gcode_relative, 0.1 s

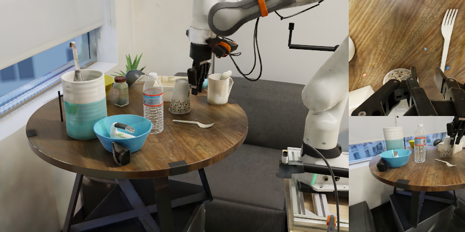R 427 19 102, 6 2 -100, 27 96 3, 34. Camera 230 1366 590, 18 -90 -39, -98 -20 0

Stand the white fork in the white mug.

G91 G1 X0.5 Y7.8 Z-5.4 A-1.0 B-2.4 C0.5 S34.4
